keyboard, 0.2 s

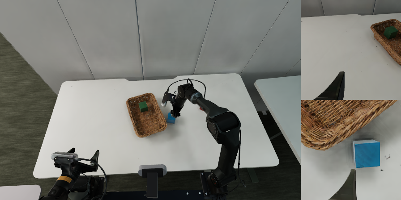R 128 848 483, -12 99 8, 29 -4 96, 78. L -291 687 186, 10 49 87, 99 -2 -11, 101. Camera 980, -2 84 54, 100 2 0

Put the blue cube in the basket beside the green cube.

R> f8 s2 q1 j1 x1
